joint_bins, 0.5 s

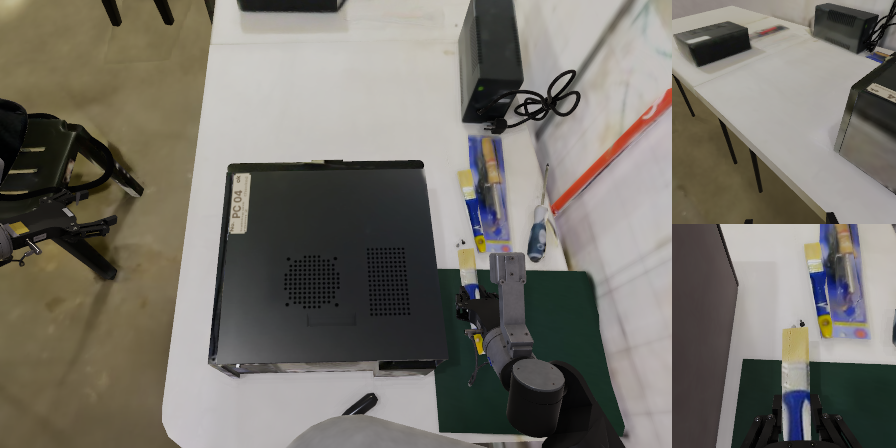R joints -12 32 -26 -125 47 46 -38, 389 -129 59, 69 16 -70, 22 -98 -1, 26. L joints 36 54 -44 -83 -32 15 -64, 368 533 163, 72 -40 -56, -48 -88 0, 70. Camera 112 63 831, 42 9 -90, 21 -98 0

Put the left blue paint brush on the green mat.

116 136 125 131 122 115 134 0 128 128 128 128 128 128 128 255
